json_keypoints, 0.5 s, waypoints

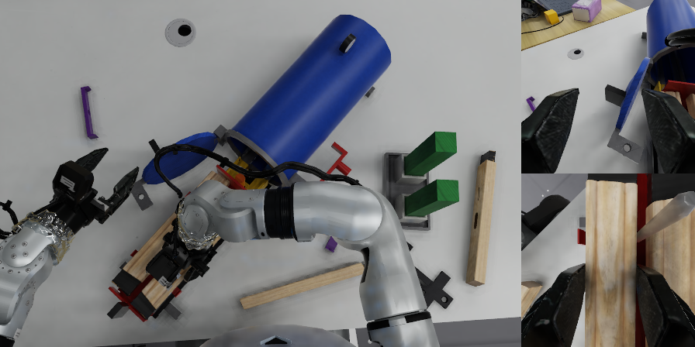R 153 138 94, -38 38 -84, 69 72 1, 36. L 293 204 200, 76 -50 -42, -55 -84 0, 49. Camera 123 12 839, 23 -1 -97, -4 -100 0
{"right": {"points": [198.4, 92.1, 195.5, 133.4, 117.4, 93.9, 171.9, 157.7, 94.7]}, "left": {"points": [201.9, 263.7, 249.8, 274.1, 175.1, 199.5, 312.1, 233.0, 199.5]}}

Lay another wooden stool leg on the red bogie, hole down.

{"right": {"points": [198.1, 91.7, 192.4, 137.5, 122.0, 91.0, 167.2, 153.3, 91.8]}, "left": {"points": [202.0, 263.6, 249.9, 273.9, 174.3, 199.8, 312.5, 233.3, 199.8]}}
